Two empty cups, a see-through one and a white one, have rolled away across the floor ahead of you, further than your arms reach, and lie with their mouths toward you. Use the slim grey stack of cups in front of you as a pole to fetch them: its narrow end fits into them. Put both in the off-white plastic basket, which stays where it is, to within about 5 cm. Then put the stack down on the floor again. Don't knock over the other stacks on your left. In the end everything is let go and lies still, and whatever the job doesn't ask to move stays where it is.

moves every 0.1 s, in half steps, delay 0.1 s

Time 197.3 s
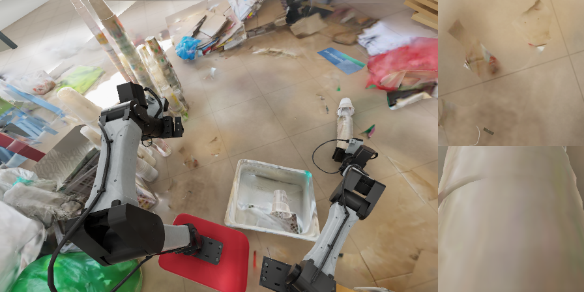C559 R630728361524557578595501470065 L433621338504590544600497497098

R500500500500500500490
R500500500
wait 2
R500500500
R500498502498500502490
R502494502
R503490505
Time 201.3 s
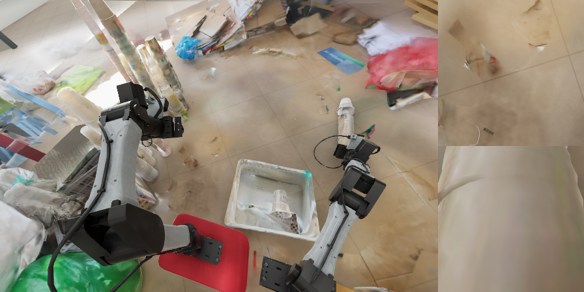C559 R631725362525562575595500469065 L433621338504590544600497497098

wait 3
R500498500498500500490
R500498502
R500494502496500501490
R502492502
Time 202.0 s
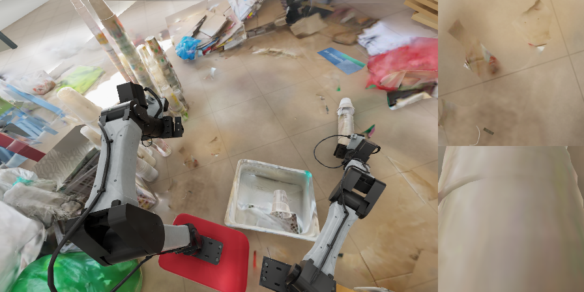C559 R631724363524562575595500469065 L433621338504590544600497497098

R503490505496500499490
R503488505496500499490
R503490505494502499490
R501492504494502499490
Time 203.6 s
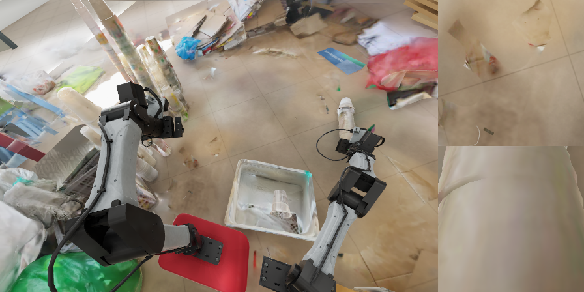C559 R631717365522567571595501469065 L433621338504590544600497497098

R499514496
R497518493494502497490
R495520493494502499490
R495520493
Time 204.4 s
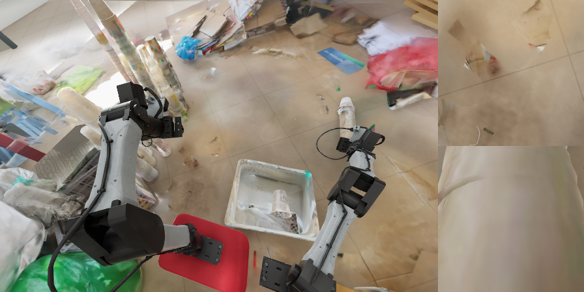C559 R631717365524568570595499468065 L433621338504590544600497497098

R497516495
R495518495
R495516495
R495518495
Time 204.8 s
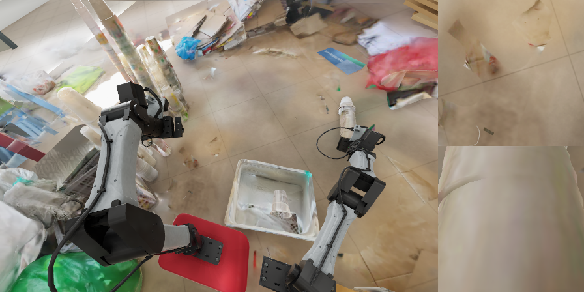C559 R632716365524568569595499468065 L433621338504590544600497497098

R495518495
R497514495
R496508497
hold
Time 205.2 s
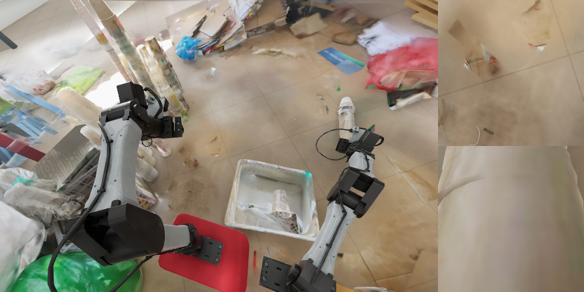C559 R631719365523569569595499468065 L433621338504590544600497497098

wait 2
R498504498
R497510495
R495520493
R491528491
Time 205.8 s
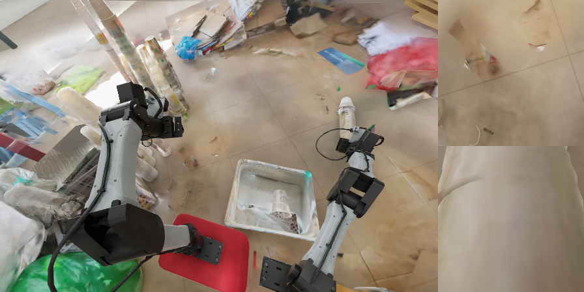C559 R631718365524567570595499468065 L433621338503590544600497497098

R493530493500500502490
R493534493
R493534493502500502490
R495530493
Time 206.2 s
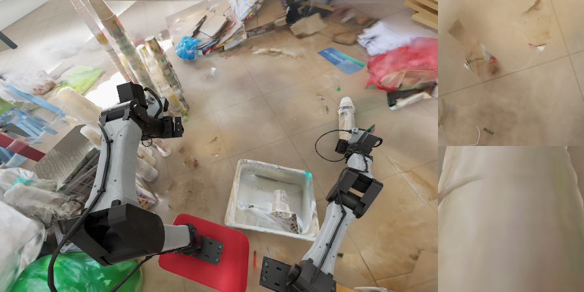C559 R631721365525567570595499468065 L433621338503590544600497497098

R497524495504500501490
R497524495
R495526495504500503490
R493530493503500505490
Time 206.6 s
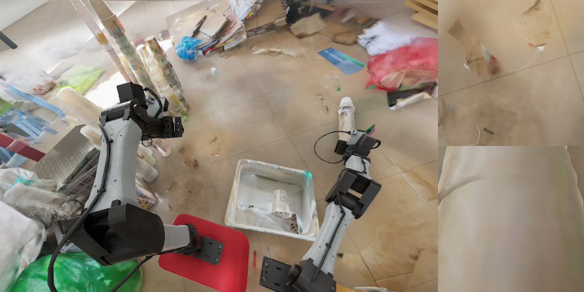C559 R631723365526564572595497468065 L433621338503590544600497497098

R497522495506500503490
R497518495
R497516495503500505490
R497514495505500505490
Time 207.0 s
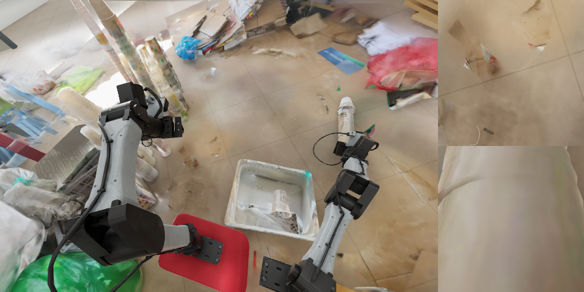C559 R631725365527563573595497468065 L433621338503590544600497497098

R498510498
R497510495
R495514493501500506490
R495512493
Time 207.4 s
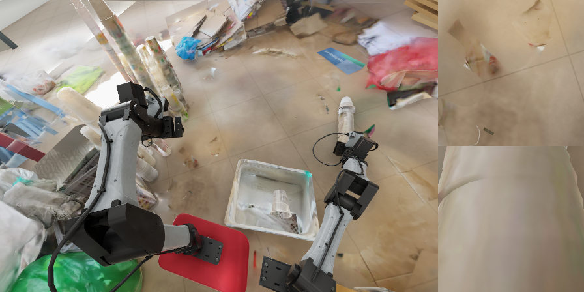C559 R632725366527561574595496468065 L433621338503590544600497497098

R495510493
R493512493
R493514493
R496506497
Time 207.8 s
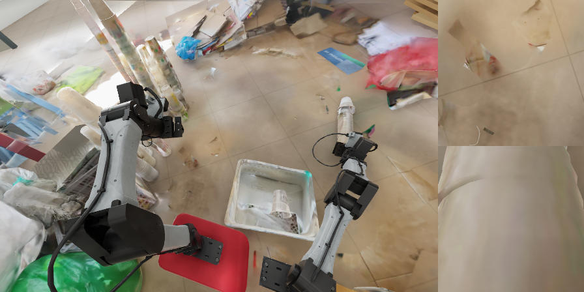C559 R631725366526561575595498468065 L433621338503590544600497497098

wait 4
R498502500
R498502502
R493502505498504500490
R493502509
R493502509498508500490
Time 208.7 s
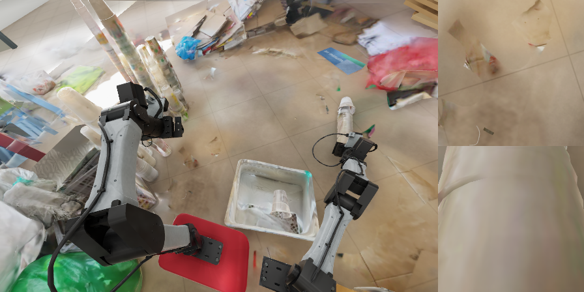C559 R630726366526561575595500468065 L433621338503590544600497497098

R490500513498510498490
R488502514498510498490
R485502516496510497490
R488502514496510497490
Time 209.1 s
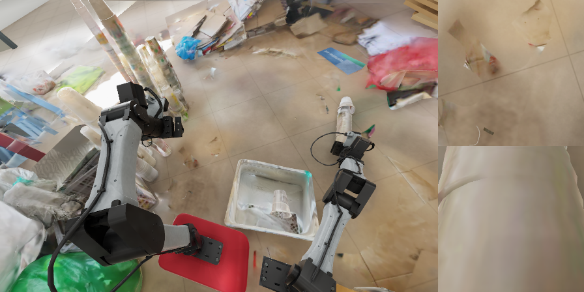C559 R629726368527561574594500465065 L433621338503590544600497497098

R488500514496512497490
R488500514496512497490
R486500514496512497490
R488500514497512495490
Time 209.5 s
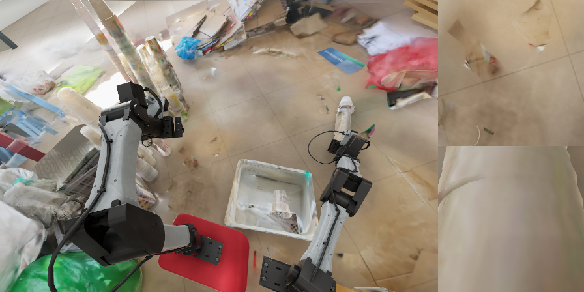C559 R626726370530561573592501462065 L433621338503590544600497497098

R488500512497510495490
R488500510497510495490
R490500511496510497490
R491502509496510497490
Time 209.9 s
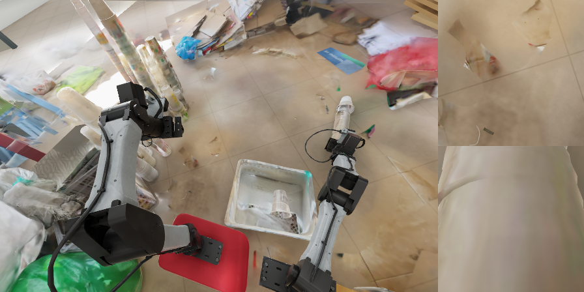C559 R624726371532561572591500459065 L433621338503590544600497497098

R491500509496510497490
R495500505497508495490
R497500504497506495490
R500500502497506495490
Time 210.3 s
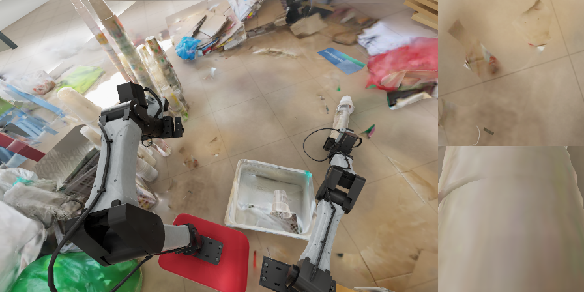C559 R623726372534561571590500457065 L433621338503590544600497497098

R500500500497504495490
R500500500497504495490
R500500500496504497490
hold
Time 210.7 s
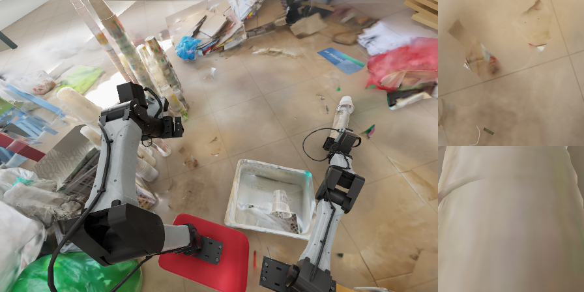C559 R623726373535561571590499456065 L433621338503590544600497497098

hold
hold
R504500499
hold
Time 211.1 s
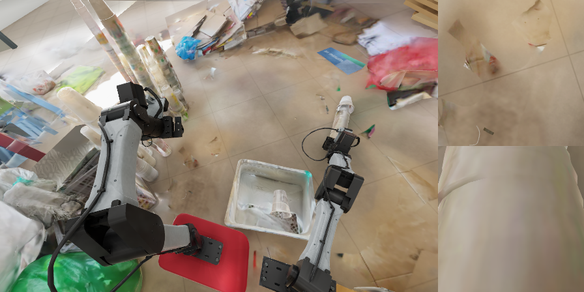C559 R623726373536562570590498455065 L433621338503590544600497497098

hold
hold
hold
R512476514513500492490
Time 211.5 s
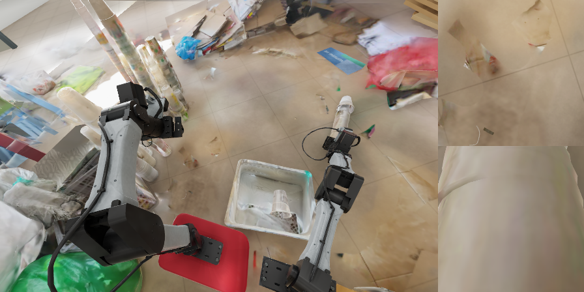C559 R623725373536562570589498455065 L433621338503590544600497497098

R522450530525500483490
R527428538534500477490
R528410541536500475490
R521420534529498480490
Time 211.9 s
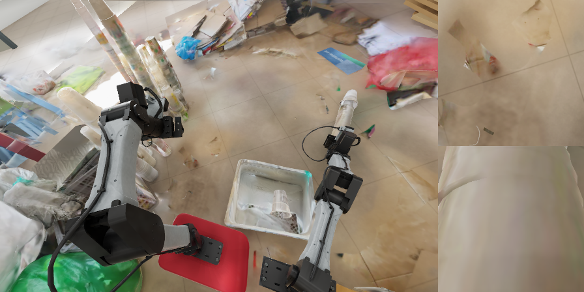C559 R626719377542548577589496455065 L433621338503590544600497497098

R518416529527498480490
R518404529532498476490
R516410527530498478490
R491424503518492487490
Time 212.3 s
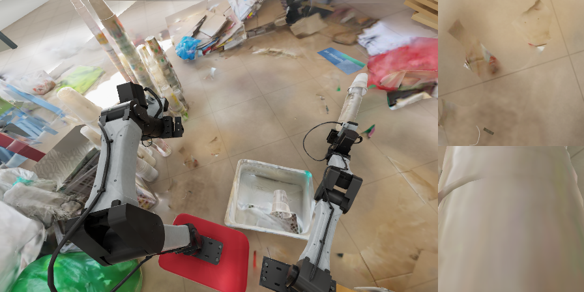C559 R629709381546531583588494454065 L433621338503590544600497497098

R468430481513488492490
R452412473511482494490
R454364483520478489490
R476346511524480485490
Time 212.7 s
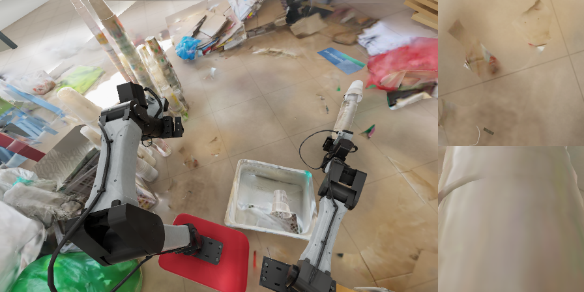C559 R620715370542534584590496457065 L433621338503590544600497497098

R495352532522484485490
R483362518522482485490
R481384507520484487490
R466384495518480489490
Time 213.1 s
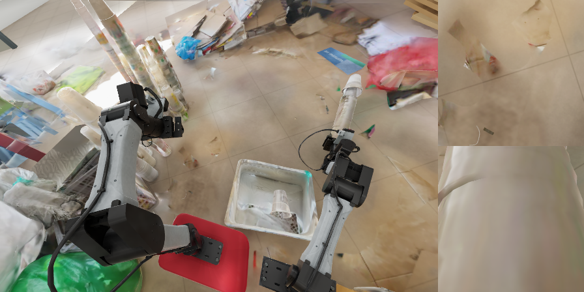C559 R617706370538529588592496461065 L433621338503590544600497497098

R457374488520476489490
R448360482522474487490
R462364498522476485490
R460370494522476487490 L518502501502496500500
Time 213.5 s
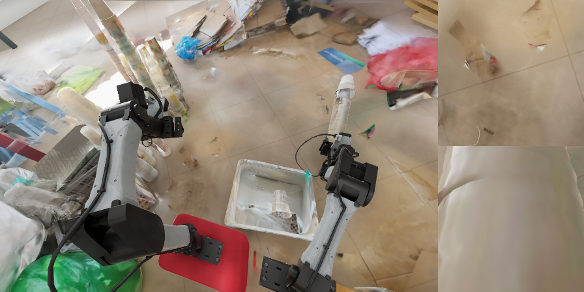C559 R609700364531526591595498468065 L433621338503590544600497497098

R452380483520474487490 L536504501502492500500
R440384471520472489490 L551506499502488500500
R456394483518476489490 L539502496502488500500
R456396481518474489490 L547498497504482501500
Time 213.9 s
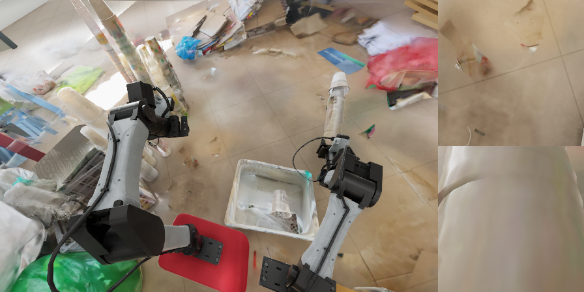C559 R600695358523523595597499477065 L440622339504590544600496499098

R452396473516472488490 L561498497506476501500
R441396463516470488490 L579502498506474501500
R455402475516474488490 L555500496506474501500
R451408475516472488490 L551500497506472503500
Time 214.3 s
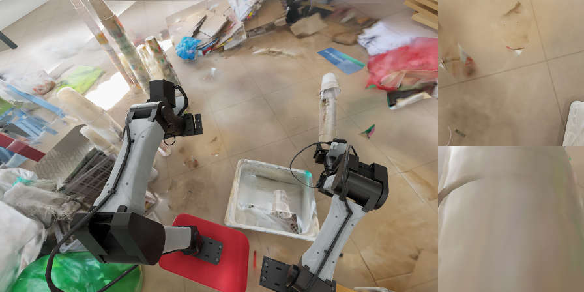C559 R592690352513522597599500487065 L452623339501589545600496505098

R444414465516470488490 L557500498508470503500
R434416456514466490490 L573502501508470503500
R448420470514472490490 L550504503506472503500
R446422470514470488490 L549506507506470503500
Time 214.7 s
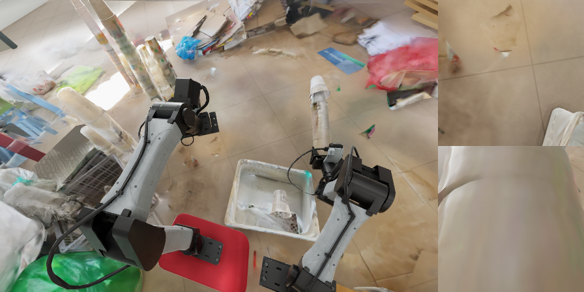C559 R583688345502523597600502497065 L464623338496588547599497513098

R441424463514468488490 L559502511508470503500
R430428453512464488490 L575496511510468503500
R446430466514470488490 L553492510510472501500
R443432465514468488490 L553492512510470501500
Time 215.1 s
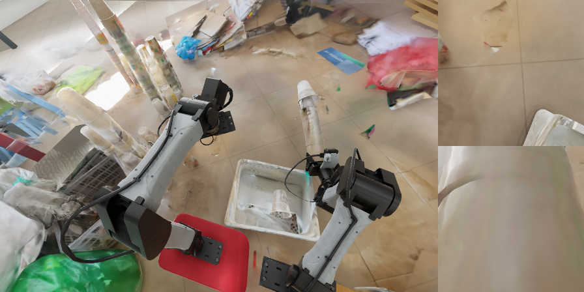C559 R574686338491524597600502509065 L476626339490588547597498523098

R437432458514468488490 L559490511510470503500
R429434449514464488490 L577492513512470504500
R443436463514468488490 L559494513512474502500
R441440461514468488490 L557492513514474502500
